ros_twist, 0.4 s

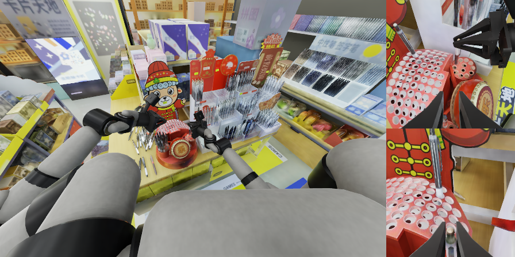R 582 63 198, 76 63 -20, 64 -77 1, 9. L 490 185 303, 57 -60 -56, -73 -68 0, 14. Base. Camera 64 63 676, 71 -3 -71, -2 -100 2

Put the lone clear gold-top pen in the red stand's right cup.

right_twist: {linear: {x: 0.002, y: 0.005, z: -0.001}, angular: {x: 0.02, y: -0.03, z: 0.00}}
right_gripper: {position: 0.000}
left_twist: {linear: {x: 0.000, y: 0.000, z: 0.000}, angular: {x: 0.00, y: 0.00, z: 0.00}}
left_gripper: {position: 0.015}
cmd_vel: {linear: {x: 0.000, y: 0.000}, angular: {z: -0.006}}
